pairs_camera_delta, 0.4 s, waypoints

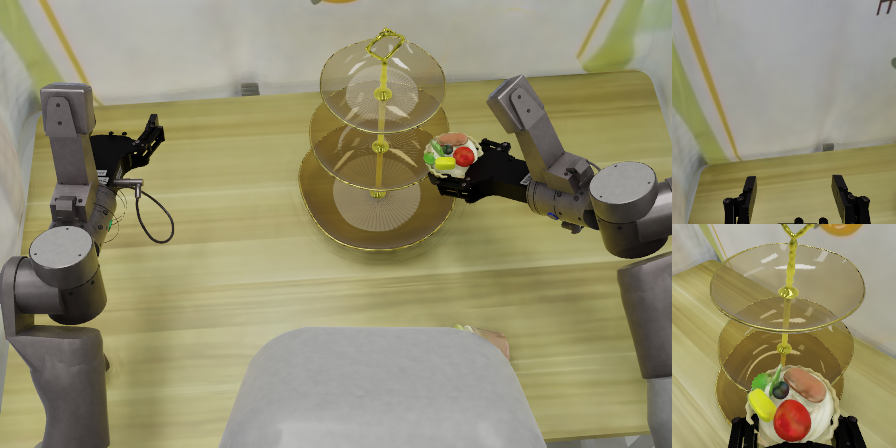R 150 -76 1066, -61 -23 75, 70 -61 38, 55. L -262 -123 1020, 5 -67 74, 100 3 -4, 70. Camera 1047, 0 -52 -85

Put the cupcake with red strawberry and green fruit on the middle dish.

R: position x=-36 y=-24 z=+22 rotation rx=+0.1 ry=-0.2 rz=+0.0 grip=-41
